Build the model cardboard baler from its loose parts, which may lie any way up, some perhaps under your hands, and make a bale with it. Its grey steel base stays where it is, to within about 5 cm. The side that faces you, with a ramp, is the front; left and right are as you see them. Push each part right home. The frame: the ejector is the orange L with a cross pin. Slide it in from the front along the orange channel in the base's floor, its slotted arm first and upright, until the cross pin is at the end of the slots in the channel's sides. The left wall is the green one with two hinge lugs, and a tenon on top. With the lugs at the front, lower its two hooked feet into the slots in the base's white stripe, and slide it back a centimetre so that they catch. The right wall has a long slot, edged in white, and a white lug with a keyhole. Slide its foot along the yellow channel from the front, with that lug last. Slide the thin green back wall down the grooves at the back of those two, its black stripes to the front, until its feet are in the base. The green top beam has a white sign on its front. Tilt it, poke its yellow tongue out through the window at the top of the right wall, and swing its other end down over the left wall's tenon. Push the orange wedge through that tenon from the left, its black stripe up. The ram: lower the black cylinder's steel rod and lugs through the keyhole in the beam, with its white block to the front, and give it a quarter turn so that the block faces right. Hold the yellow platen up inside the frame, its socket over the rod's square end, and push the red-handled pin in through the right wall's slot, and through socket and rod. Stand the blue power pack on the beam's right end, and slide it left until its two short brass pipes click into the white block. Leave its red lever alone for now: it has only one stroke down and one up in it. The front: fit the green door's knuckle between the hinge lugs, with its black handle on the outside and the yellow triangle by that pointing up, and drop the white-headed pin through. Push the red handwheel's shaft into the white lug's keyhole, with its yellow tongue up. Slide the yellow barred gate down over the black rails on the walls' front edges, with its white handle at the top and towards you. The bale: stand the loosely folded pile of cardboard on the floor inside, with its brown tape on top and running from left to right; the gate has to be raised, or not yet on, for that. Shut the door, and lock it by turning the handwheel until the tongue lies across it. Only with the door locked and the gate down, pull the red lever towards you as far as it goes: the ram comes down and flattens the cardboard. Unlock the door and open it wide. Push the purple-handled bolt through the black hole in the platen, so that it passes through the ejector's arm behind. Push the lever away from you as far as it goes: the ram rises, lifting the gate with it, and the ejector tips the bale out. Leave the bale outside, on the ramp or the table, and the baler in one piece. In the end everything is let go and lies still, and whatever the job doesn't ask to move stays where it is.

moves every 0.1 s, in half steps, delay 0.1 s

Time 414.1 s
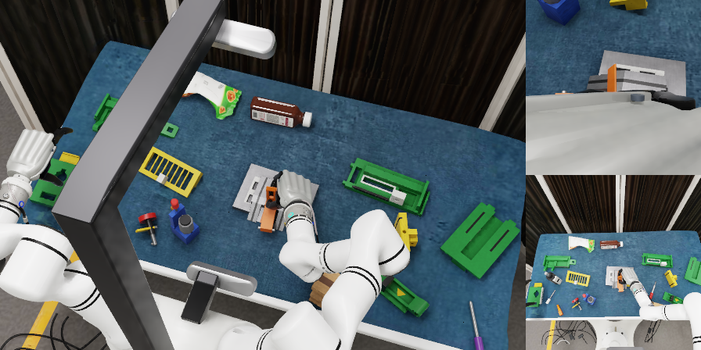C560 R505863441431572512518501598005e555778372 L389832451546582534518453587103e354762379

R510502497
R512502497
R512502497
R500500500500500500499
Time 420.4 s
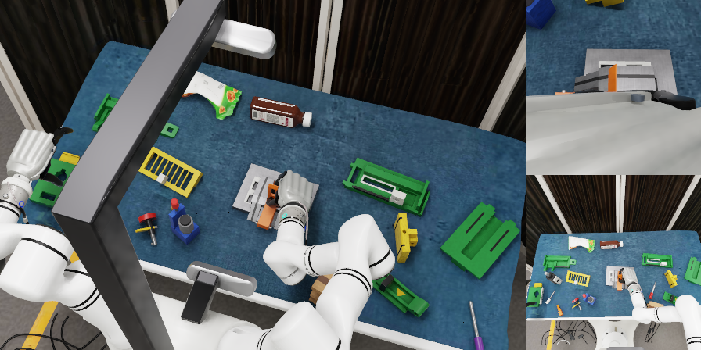C560 R506866444434571525534500594005e550784372 L389832451546582534518453587103e354762379

R500500500500500500499
hold
hold
hold
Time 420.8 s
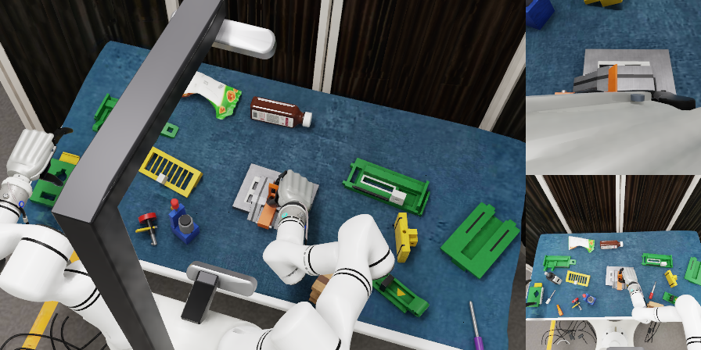C560 R506866445434571525535500594005e549784372 L389832451546582534518453587103e354762379

R500498502500506500499
R502496504500512500499
R503496510500508500499
R505496514
R500500500
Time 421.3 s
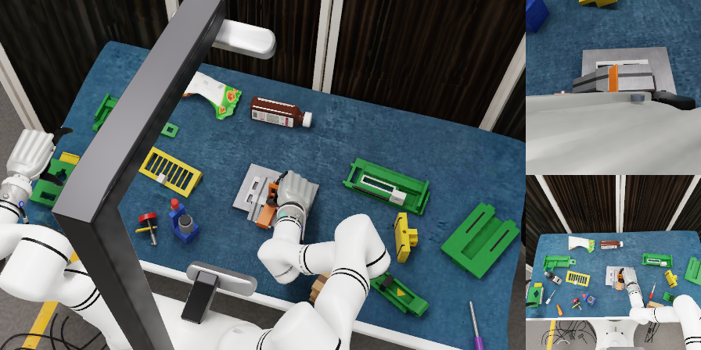C560 R506866445435571527539501592005e548785373 L389832451546582534518453587103e354762379

R500500500500500500499
hold
hold
hold
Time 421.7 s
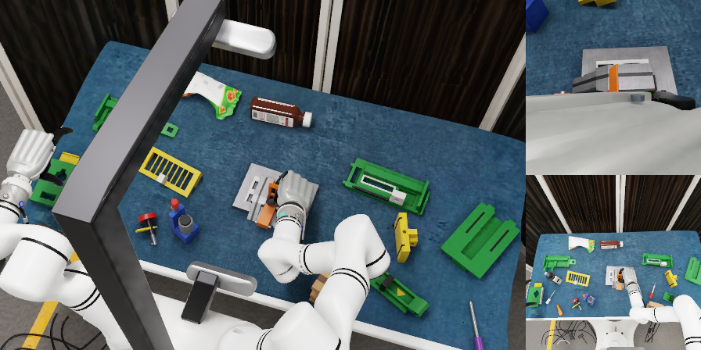C560 R506866445435571527539501592005e548785373 L389832451546582534518453587103e354762379

hold
R500498502500496500499
R502496504
R500500500500500500499
hold
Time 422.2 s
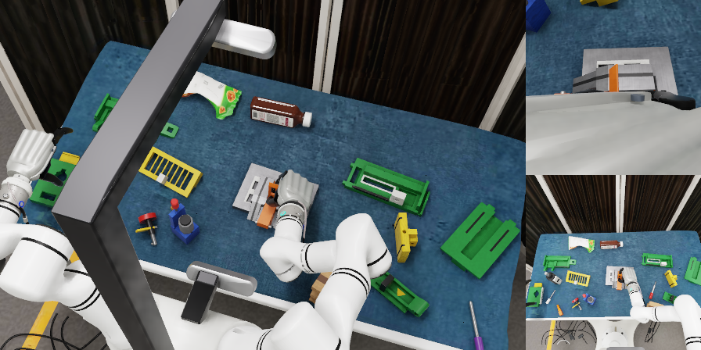C560 R506866445434571525538502593005e548784373 L389832451546582534518453587103e354762379

hold
hold
hold
R500498502
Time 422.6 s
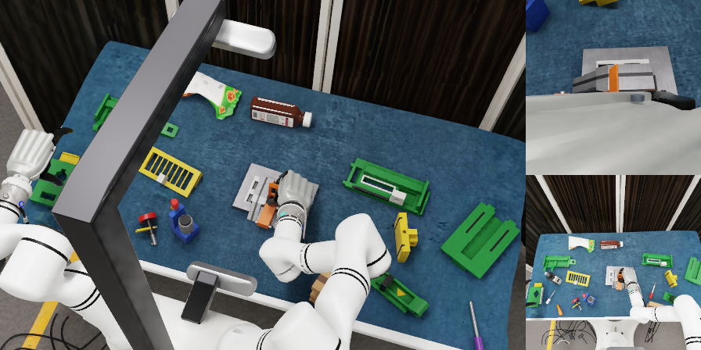C560 R506866445434571526538502592005e548784373 L389832451546582534518453587103e354762379

R502496504500504500499
R503496508
R500500500500500500499
hold
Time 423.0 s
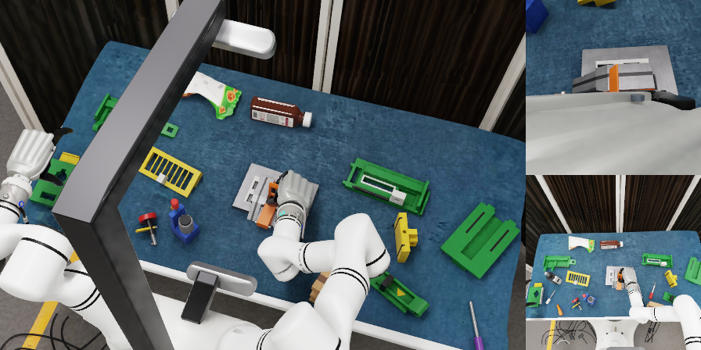C560 R506866445434571526540503592005e548785373 L389832451546582534518453587103e354762379

hold
hold
hold
hold
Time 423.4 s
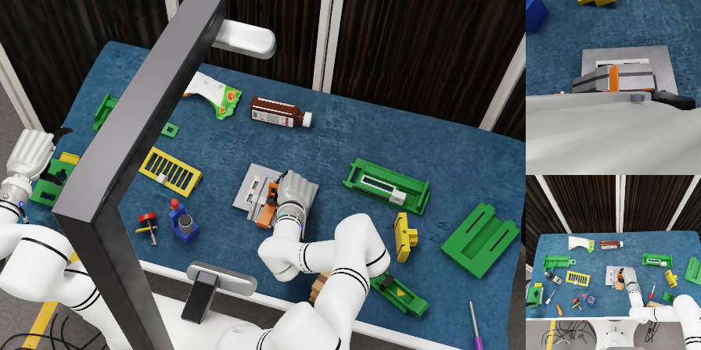C560 R506866445434571526539502592005e548784373 L389832451546582534518453587103e354762379

R502496502500496500499
R503496506
R505498511
R500500500
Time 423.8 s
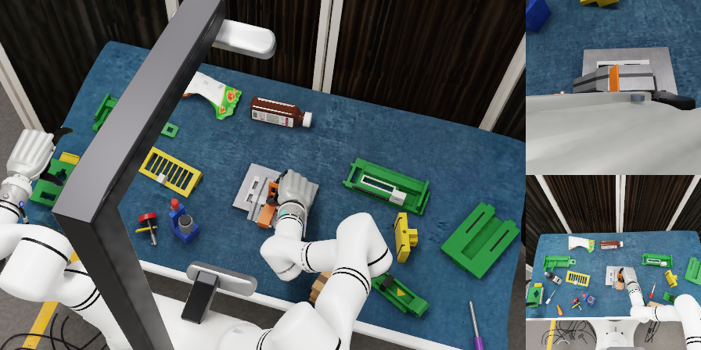C560 R506866445434571524537503593005e549784373 L389832451546582534518453587103e354762379

R500500500
R500500500
R500502500
R500500500
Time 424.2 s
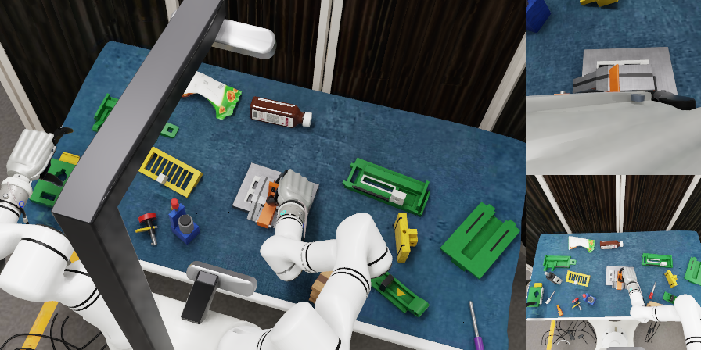C560 R506866445434571525537502593005e548784373 L389832451546582534518453587103e354762379

R498500496
R497498492
R497496492502496498499
R495496489505494494499
R497494492
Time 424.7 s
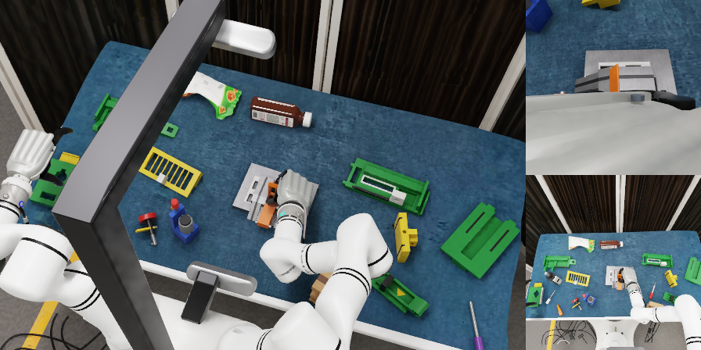C560 R506865445434571526536500593005e549784373 L389832451546582534518453587103e354762379

R499494492
R499498494
hold
hold
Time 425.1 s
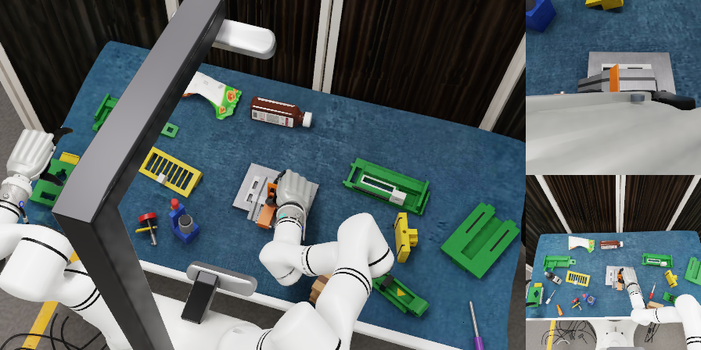C560 R506863444435572526535498594005e549784373 L389832451546582534518453587103e354762379

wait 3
R502502502
R502502504
R503500508
R503500508
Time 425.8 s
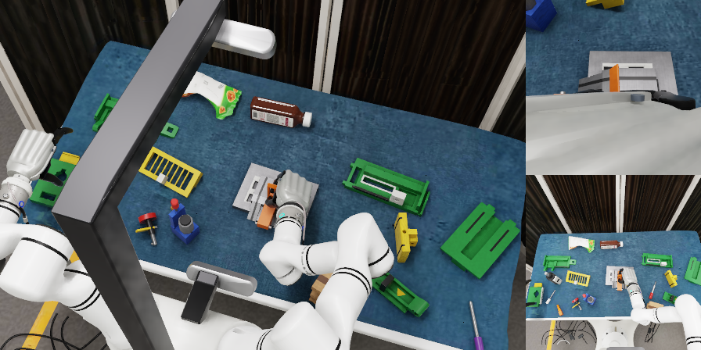C560 R506864444435572525535499594005e549783373 L389832451546582534518453587103e354762379

R505498511
R505498511
R505498511
R505498511
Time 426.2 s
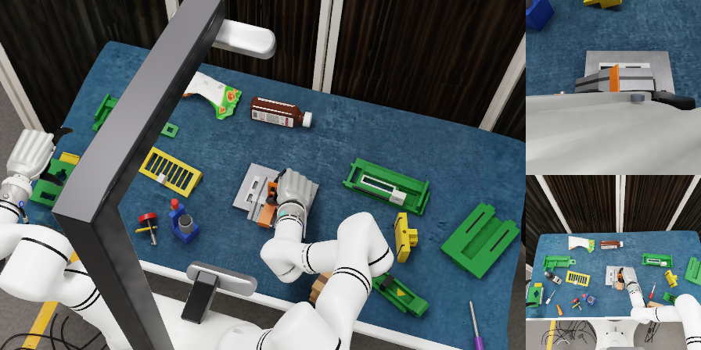C560 R506864445435572525535499594005e549783373 L389832451546582534518453587103e354762379

R505496511
R500500500
R500500500500500500499
hold
